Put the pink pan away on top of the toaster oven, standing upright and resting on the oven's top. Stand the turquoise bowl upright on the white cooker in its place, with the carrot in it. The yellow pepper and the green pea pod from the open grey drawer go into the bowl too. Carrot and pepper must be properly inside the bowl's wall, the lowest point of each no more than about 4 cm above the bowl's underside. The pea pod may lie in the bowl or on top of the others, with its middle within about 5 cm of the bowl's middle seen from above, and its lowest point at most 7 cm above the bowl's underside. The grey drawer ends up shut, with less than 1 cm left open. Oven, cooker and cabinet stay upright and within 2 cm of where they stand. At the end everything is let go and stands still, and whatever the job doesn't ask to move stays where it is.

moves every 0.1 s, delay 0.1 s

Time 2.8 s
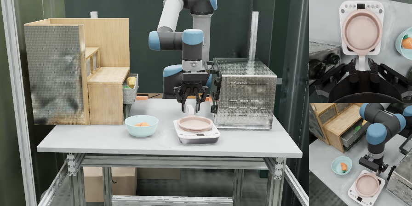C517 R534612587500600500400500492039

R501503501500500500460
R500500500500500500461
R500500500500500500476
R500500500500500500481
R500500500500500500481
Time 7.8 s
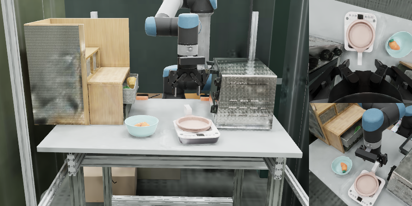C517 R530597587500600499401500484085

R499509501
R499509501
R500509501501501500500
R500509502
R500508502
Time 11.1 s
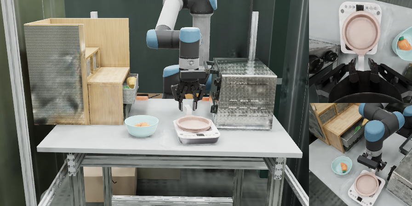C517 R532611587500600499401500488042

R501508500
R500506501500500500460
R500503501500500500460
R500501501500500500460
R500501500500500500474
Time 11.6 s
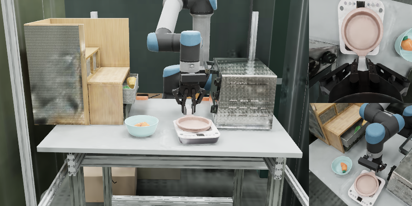C517 R532613587500600499401500488019

R500500500500500500481
R500500500500500500481
R500500501500500500481
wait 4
R500488500
R500475500
R500453500500496500490
R500439500500492500490
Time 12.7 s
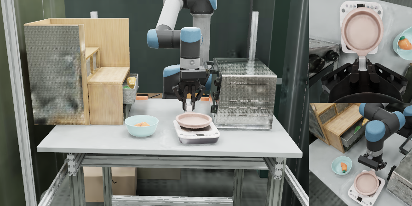C517 R532606588500600500401500487019

R500429499500489500490
R500429498499489500490
R499430498499489500490
R500429499499489500490
R500429499499489500490
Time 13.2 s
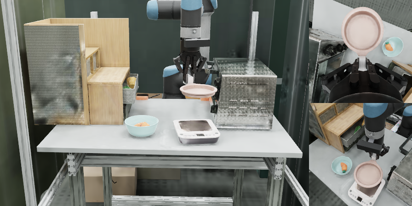C517 R532575588500600501405500470019

R500429499499489500490
R500455499499493500490
R500479499
R500498499
R499497499
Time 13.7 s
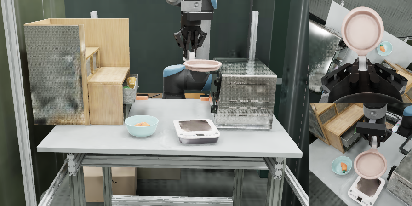C517 R532557588500600500408500461019

R499498499
R500498499
R500498499
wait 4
R526502515500491500490
R579508551500471500490
R619516589500452500490
R585513569500464500490
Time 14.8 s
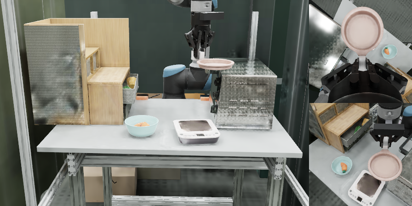C517 R555560603500600500424500435019

R551511551500476500490
R518505520500491500490
R514504516500493500490
hold
hold
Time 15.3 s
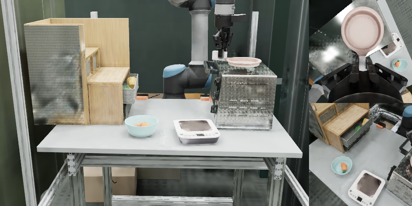C517 R568562616500600500439500421019

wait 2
R500507500
R500513500
R500514500
R500508500
R500504500
R500502500500500500520
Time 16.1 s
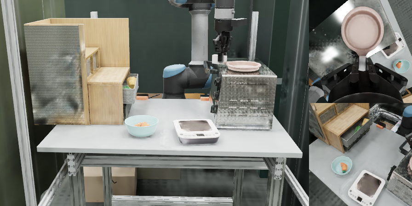C517 R568566616500600500439500421019

R500502501500500500520
R500501501501500500520
R500501501501500500513
R500484500
R500467500
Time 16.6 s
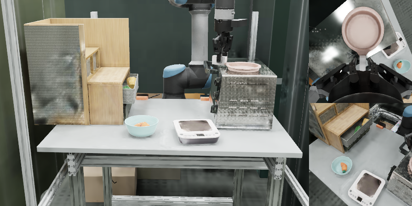C517 R568563616500600500439500421039

R484456488505495497500
R469458477511489494500
R473474479509490495500
R489489491504496498500
hold
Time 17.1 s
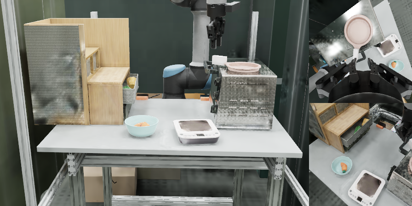C517 R560551610505599510447511416039

hold
hold
hold
R495503493
R483510474502498500500
R464521448503497500500
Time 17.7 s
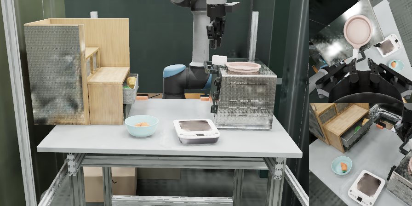C517 R558552607505599510448511416039

R443534424505495499500
R423549412505495498500
R405563408506494498500
R392576414506494497500
R428551447504496498500
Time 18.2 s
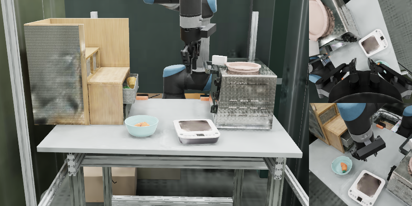C517 R523575570506598519455520413039

R426555457504496497500
R420562462504496497500
R398581459505495495500
R419567475504497496500
R448543487503498497500
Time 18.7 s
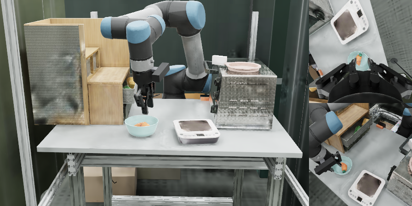C517 R483606552511596526463529412039

R477520494
R494505499
hold
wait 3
R501506502500500500493
R502512504500500500493
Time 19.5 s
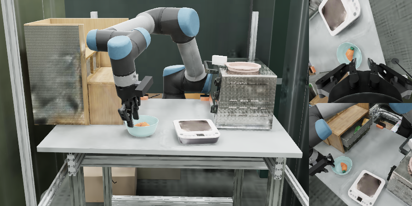C517 R480609551512595527463530412039

R502515505500500500493
R502514505
R503513505
R503513506
R503512506
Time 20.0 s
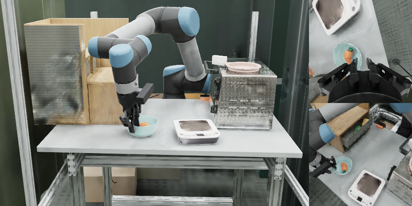C517 R481617554512595528464530412032

R502509505
R502506503
R501502502499500500468
R501500501499500500468
R501498501500500500469
